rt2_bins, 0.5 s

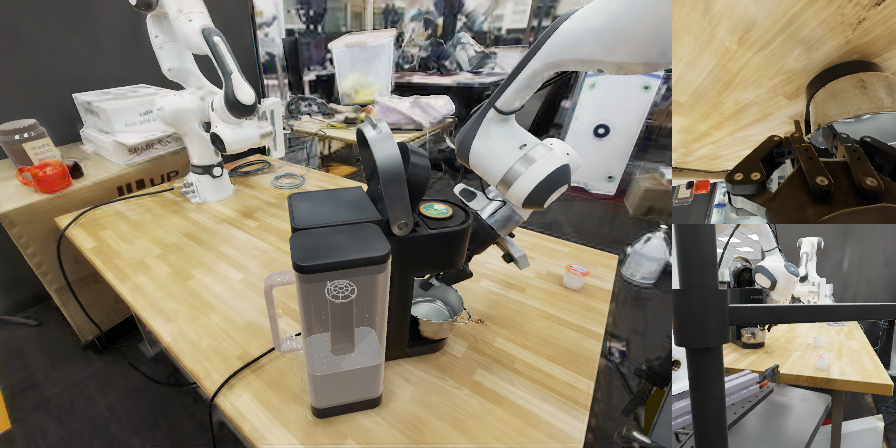R 570 125 82, 35 55 -76, -84 54 0, 32. Camera 259 589 527, 69 -53 -50, -62 -78 -3

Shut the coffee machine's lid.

0 88 86 215 109 140 131 162
